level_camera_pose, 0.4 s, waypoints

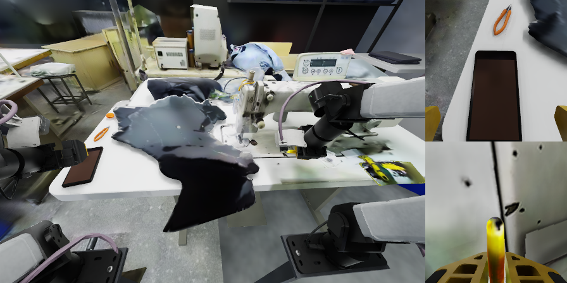R 293 366 358, 3 93 36, 8 -37 93, 10. L -414 319 289, -20 63 75, 96 -3 28, 94. Camera 428, 1 67 74, 100 -2 0
R573592340503593536508463593010 L397580322480563575596497528094

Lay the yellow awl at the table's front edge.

R574596337503595532509468594005
